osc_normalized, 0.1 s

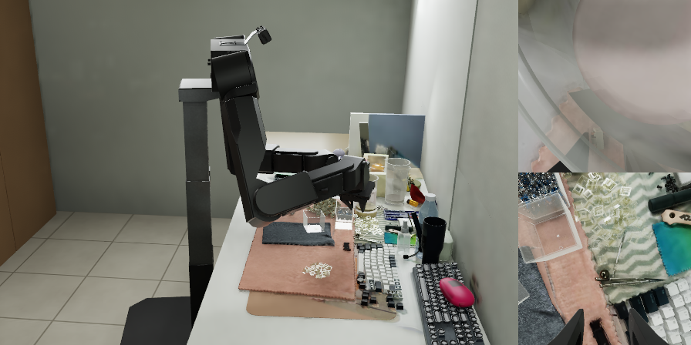R 482 -190 117, 22 36 -91, 85 -53 0, 32. L 515 95 28, 45 8 -89, 23 -97 4, 25. Base. Camera 65 -1755 810, 7 94 -34, 100 -8 0

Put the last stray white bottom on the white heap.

[0.000, 0.000, 0.000, 0.000, 0.000, 0.000, 0.34, 0.007, 0.013, 0.002, 0.013, -0.004, -0.009, 0.52, 0.000, 0.000, 0.000]
